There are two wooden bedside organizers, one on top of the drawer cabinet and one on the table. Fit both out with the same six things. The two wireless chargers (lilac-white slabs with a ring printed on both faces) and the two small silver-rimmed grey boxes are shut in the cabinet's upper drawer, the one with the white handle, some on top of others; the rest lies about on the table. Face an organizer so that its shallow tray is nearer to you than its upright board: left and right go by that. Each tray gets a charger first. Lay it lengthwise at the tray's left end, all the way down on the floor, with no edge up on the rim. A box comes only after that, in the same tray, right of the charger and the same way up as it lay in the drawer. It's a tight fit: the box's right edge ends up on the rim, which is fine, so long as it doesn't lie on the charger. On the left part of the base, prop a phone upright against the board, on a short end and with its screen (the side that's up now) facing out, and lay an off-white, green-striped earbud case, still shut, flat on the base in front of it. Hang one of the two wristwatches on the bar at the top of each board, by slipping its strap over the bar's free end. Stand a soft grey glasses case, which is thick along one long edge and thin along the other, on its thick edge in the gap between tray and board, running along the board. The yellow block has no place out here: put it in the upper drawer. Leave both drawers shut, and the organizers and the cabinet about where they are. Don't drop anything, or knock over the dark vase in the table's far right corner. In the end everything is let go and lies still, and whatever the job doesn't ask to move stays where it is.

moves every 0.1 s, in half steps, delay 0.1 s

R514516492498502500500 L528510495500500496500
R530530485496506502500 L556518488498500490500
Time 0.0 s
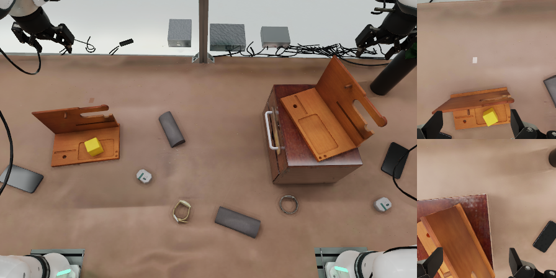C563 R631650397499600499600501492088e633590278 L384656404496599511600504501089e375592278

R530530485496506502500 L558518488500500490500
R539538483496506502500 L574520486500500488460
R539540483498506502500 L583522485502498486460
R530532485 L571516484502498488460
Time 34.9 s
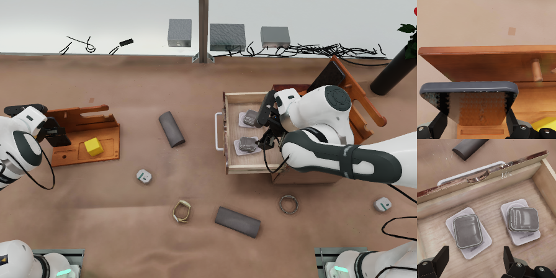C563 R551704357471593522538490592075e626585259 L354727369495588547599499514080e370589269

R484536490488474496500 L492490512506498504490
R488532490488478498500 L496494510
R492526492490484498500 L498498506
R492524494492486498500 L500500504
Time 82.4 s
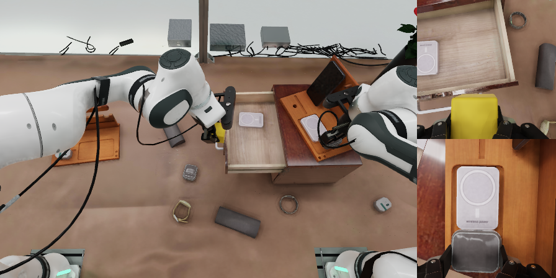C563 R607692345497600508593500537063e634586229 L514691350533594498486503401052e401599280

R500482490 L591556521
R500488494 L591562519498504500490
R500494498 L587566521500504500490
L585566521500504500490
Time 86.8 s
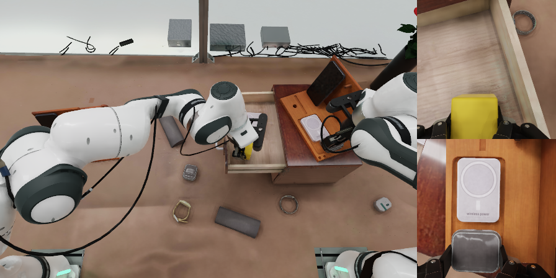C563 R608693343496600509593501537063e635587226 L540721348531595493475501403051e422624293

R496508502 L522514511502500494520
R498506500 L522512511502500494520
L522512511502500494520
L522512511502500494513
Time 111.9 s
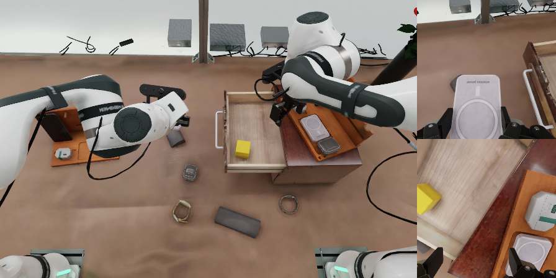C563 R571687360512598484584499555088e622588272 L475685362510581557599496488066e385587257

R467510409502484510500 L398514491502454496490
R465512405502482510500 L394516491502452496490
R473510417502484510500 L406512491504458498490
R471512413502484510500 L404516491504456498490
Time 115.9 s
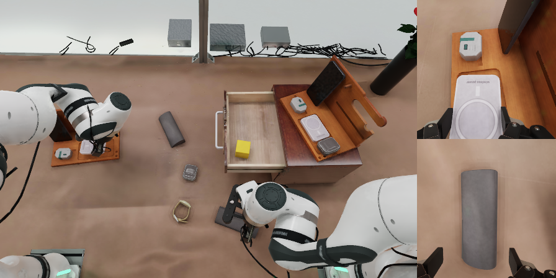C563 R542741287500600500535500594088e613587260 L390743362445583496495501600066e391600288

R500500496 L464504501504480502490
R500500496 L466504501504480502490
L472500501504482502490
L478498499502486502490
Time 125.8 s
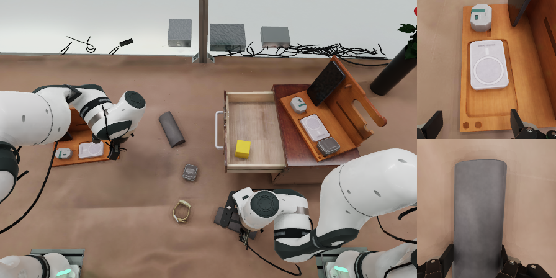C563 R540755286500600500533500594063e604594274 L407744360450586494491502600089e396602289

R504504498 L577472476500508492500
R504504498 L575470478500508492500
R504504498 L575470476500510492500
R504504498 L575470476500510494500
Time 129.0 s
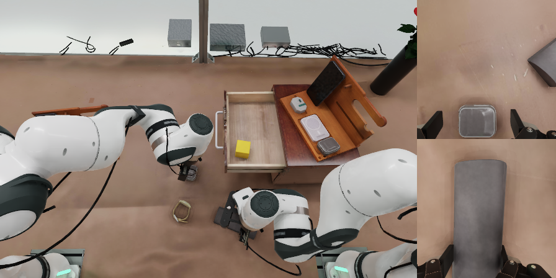C563 R540755286500600500533500594063e604594274 L483741340478598504520501598089e412608284

R504504498 L524516485500500498500
R504504498 L520512489
R504504498 L516508490
R504504498 L512506492
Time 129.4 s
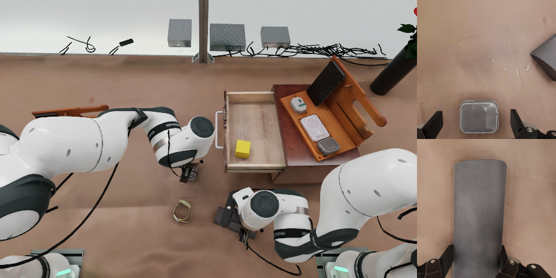C563 R540755286500600500533500594063e604594274 L484742339479598504521501598089e413609284

R504504498 L510504492
R504504498 L510504492
R504504498 L510504492
R504504498 L510504494
R504504498 L506502496
R504504498
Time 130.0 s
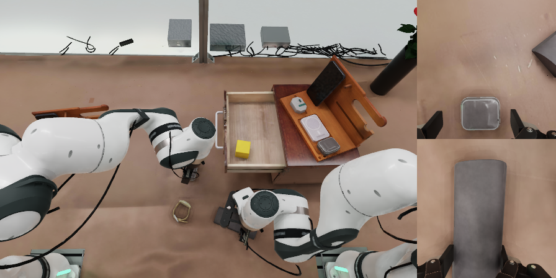C563 R540755286500600500533500594063e604594274 L486743338480598504521501598089e414609284

R504504498
R504504498 L496500504
R504504498 L496500504
R504504498
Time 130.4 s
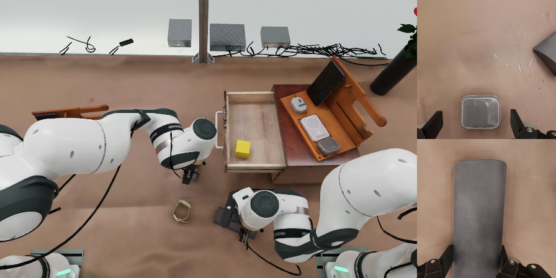C563 R540755286500600500533500594063e604594274 L486743338480598504520501598089e414609284

R504504498
R504504498
R504504498
R504504498
R504504498
R504504498
R504504498 L506522500
R504504498 L514546498
R504504498 L516562498
R504504498 L514568500
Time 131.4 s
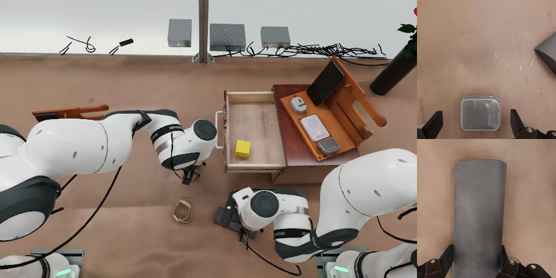C563 R540755286500600500533500594063e604594274 L486745337479598503520501598089e415611285

R504504498 L510558504
R504504498 L506542508
R504504498 L504520510
R504504498 L504506510
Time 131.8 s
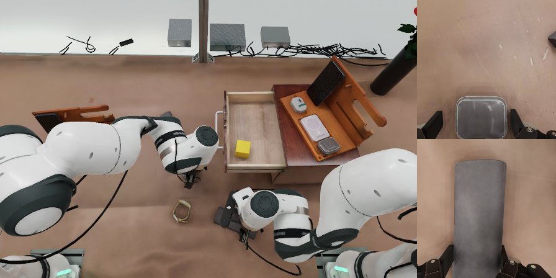C563 R540755286500600500533500594063e604594274 L487754336479598502520502598089e419615287

R504504498 L504498510504504498460
R504504498 L504496508504504498460
R504504498 L502498506504504498460
R504504498 L500498506504504500460
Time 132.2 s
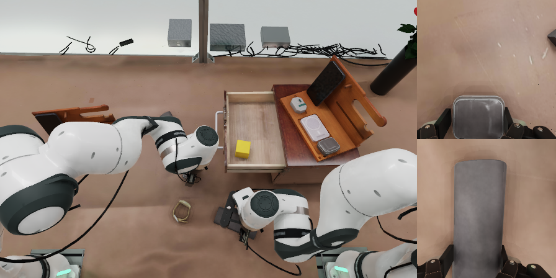C563 R540755286500600500533500594063e604594274 L488755337479598502520502598067e419616288

R504504498 L498500506504504500460
R504504498 L496500504504502500460
R504504498 L498500500502500500460
R504504498 L496500498
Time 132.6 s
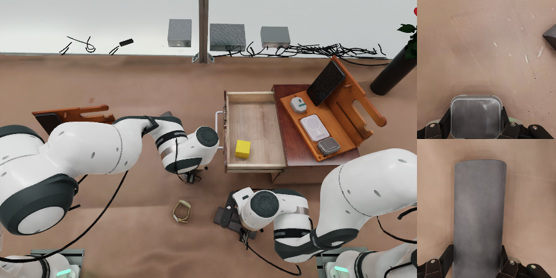C563 R540755286500600500533500594063e604594274 L488754338480598504521500598063e419616288

R504504498 L496500498
R504504498 L496500498
R504504498 L496500498
R504504498 L496490498
R504504498 L496480498
R504504498 L486446502
R504504498 L476412505
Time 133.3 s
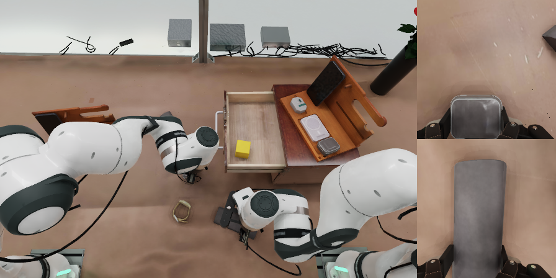C563 R540755286500600500533500594063e604594274 L488754338480598504521500598063e419615287

R504504498 L450394514500496500490
R504504498 L425390518498494500490
R504504498 L409406517496492498490
R504504498 L406424511494492498490
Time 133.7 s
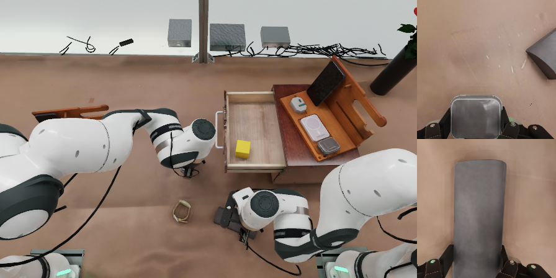C563 R540755286500600500533500594063e604594274 L485744342480598507518497598063e414610285

R504504498 L408440507492492498490
R504504498 L414450505492492498490
R504504498 L418456505492494496490
R504504498 L420458508492494494490
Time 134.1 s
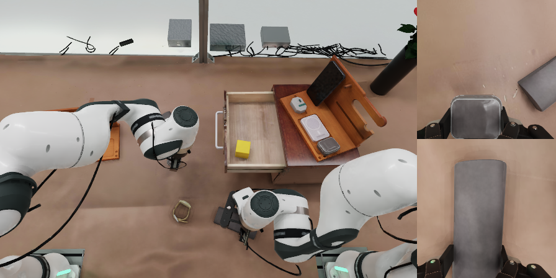C563 R540755286500600500533500594063e604594274 L472737346480598506513497599063e407603282

R504504498 L420460508492494494490
R504504498 L422462510494494492490
R504504498 L422466512494494492490
R504504498 L422468512496494492490
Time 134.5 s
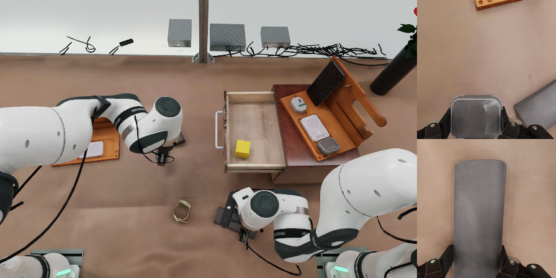C563 R540755286500600500533500594063e604594274 L459733350481598504508498600063e400599280

R504504498 L422472512496494492490
R504504498 L424474510496492492490
R504504498 L424476510494492492490
R504504498 L424478510496494492490
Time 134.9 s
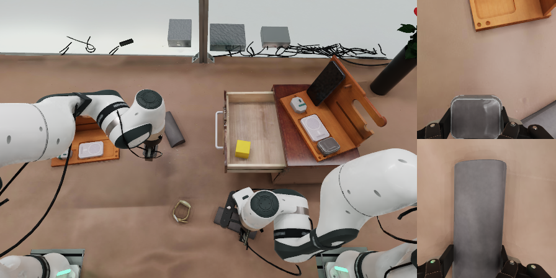C563 R540755286500600500533500594063e604594274 L449732354481598503504498600063e396597279

R504504498 L424482512496494492490
R504504498 L424484512496494492490
R504504498 L426488510496494490490
R504504498 L426488512496494490490
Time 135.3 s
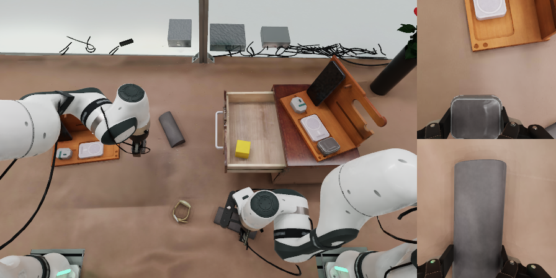C563 R540755286500600500533500594063e604594274 L437732357482598502499498600063e392595278

R504504498 L426492512496494490490
R504504498 L426494510498494492490
R504504498 L428498510498494492490
R504504498 L430500510498494492490
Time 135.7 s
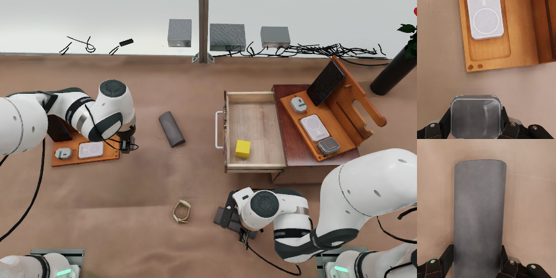C563 R540755286500600500533500594063e604594274 L425733361484599501495498600063e389594279

R504504498 L432504508498492490490
R504504498 L432508510498492490490
R504504498 L454502505498496492490
R504504498 L460506503496496492490
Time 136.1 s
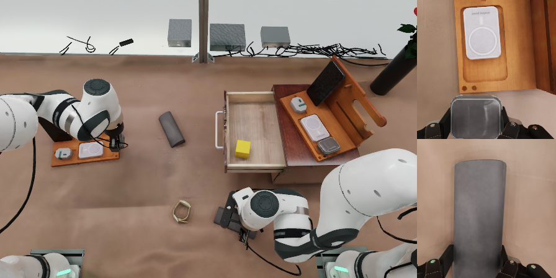C563 R540755286500600500533500594063e604594274 L414736363485599500490498599063e386594280

R504504498 L468508503496498492490
R504504498 L468512503498498492490
R504504498 L476510503498498492490
R504504498 L480512503498498492490
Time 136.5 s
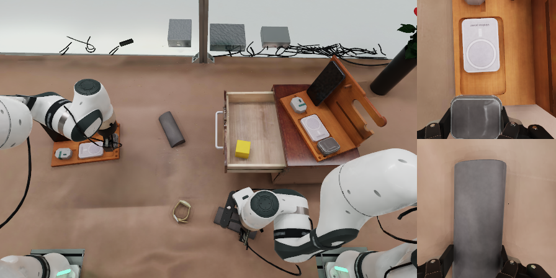C563 R540755286500600500533500594063e604594274 L408738364486599500487499599063e385594280

R504504498 L486514504498500494490
R504504498 L488514506498500494490
R504504498 L488516506498500494490
R504504498 L486516508496500494490
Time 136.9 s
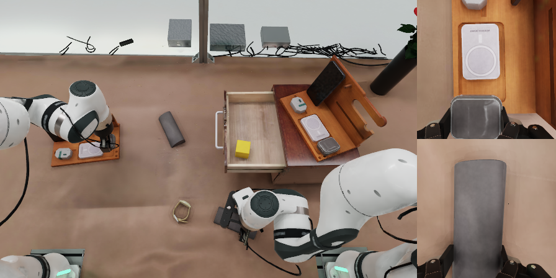C563 R540755286500600500533500594063e604594274 L406739364487599500486498599063e384595281

R504504498 L486518508496500494490
R504504498 L486516508496500494490
R504504498 L492514508498500494490
R504504498 L498510508498500494490
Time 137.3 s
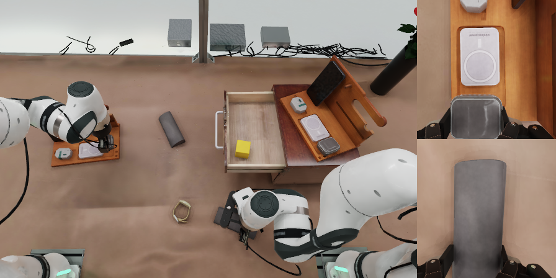C563 R540755286500600500533500594063e604594274 L403741364487599499485499599063e384595282

R504504498 L502506506498500494490
R504504498 L502504504498502494490
R504504498 L502502504498502494490
R504504498 L502502504498502494490
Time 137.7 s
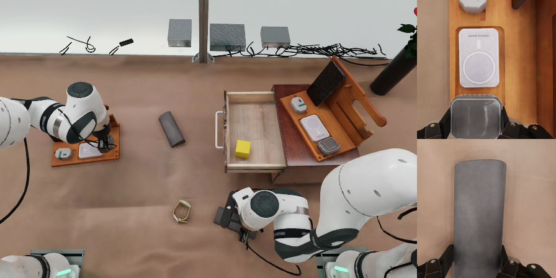C563 R540755286500600500533500594063e604594274 L403742364487599499485499599063e384595283

R504504498 L500502504
R504504498 L500502504
R504504498 L502502502
R504504498 L504502502
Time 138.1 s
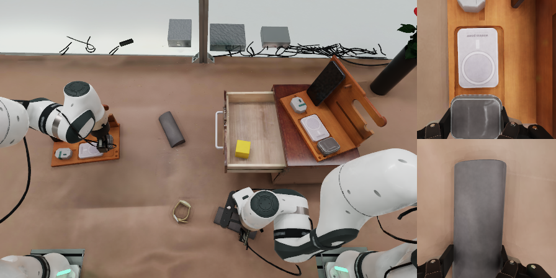C563 R540755286500600500533500594063e604594274 L402742365489599499485500599063e384595283

R504504498 L506500502
R504504498 L506500502
R504504498 L504500502
R504504498
